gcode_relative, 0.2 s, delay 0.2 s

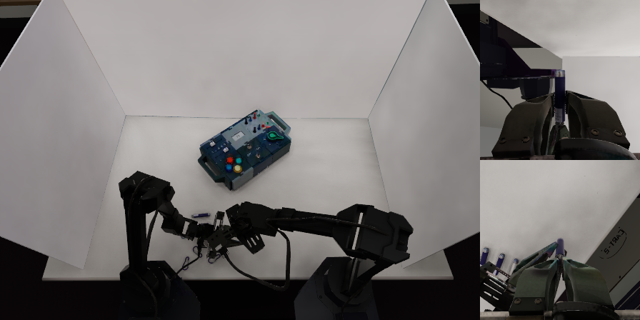R 143 3 154, 0 1 -100, -87 -49 0, 2. L 144 12 107, -17 -95 -26, 98 -18 -1, 12. Camera -127 5 1078, 51 0 -86, -3 -100 -2

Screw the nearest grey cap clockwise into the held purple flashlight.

T1 G91 G1 X0.2 Y-0.5 Z0.6 A0.0 B0.0 C0.0 S0.0
T2 G91 G1 X-0.8 Y0.7 Z-0.5 A0.0 B0.0 C0.0 S0.0
